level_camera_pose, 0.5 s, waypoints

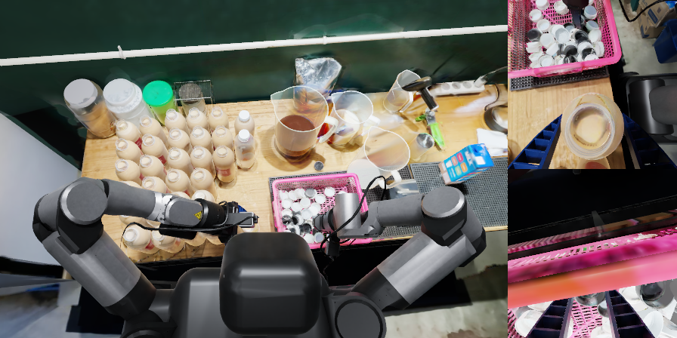R 264 1111 231, 0 100 8, -99 -1 11, 36. L -19 977 197, 61 80 -1, -2 0 -100, 70. Camera 1144, 0 92 38, 100 0 0
R566778308500600508401499511036 L495744299561580499498500400070

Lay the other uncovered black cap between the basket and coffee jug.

R566771310500600509401499511000 L495744299561580499498500400030
